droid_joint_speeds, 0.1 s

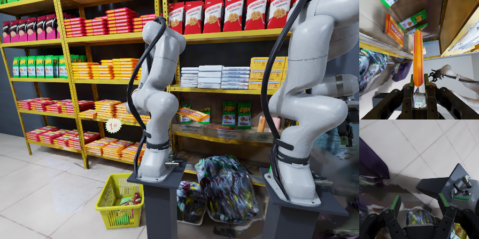R joints -49 -14 0 -157 -26 120 104, 131 -578 682, -50 -1 -87, -64 68 36, 82. L joints -36 19 76 -155 -79 76 84, 368 291 737, 39 -91 -15, -6 -19 98, 25. Camera -731 19 1032, 93 22 -29, 23 -97 -1

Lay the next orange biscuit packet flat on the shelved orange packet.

[0.00, 0.00, 0.00, 0.00, 0.00, 0.00, 0.00, 0.09, -0.24, -0.05, 0.01, -0.02, -0.20, 0.15, -0.07, 0.89]
